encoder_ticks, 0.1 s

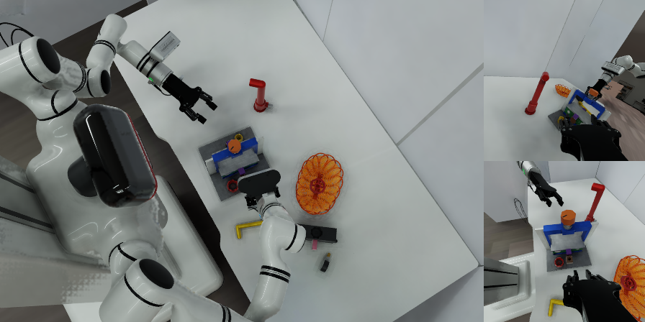R joints 28 87 -123 -94 -109 -61 -218, 307 -103 100, 11 48 -87, 98 -21 0, 23. L joints -16 -122 17 46 129 110 -77, 288 155 126, 39 -87 -29, -77 -48 42, 55. Camera 144 -314 1347, 13 24 -96, 87 -49 -1
2361,3042,644,983,805,1351,-435,23,1861,658,2247,2567,3519,3297,1171,55

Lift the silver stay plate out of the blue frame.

2395,3071,635,987,786,1331,-417,23,1861,658,2247,2567,3519,3297,1171,55
